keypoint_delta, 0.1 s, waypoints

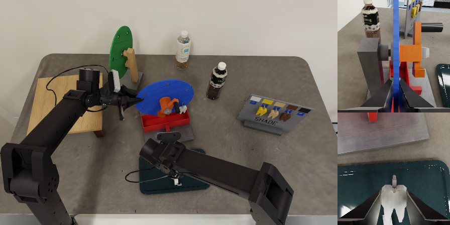R 36 791 267, 15 89 42, 99 -16 0, 29. L -91 665 434, 90 37 21, 22 0 -98, 5. Camera 873, 1 87 50, 100 -1 0

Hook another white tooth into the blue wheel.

R477507501480444572461453575 L500501498499500508501500498
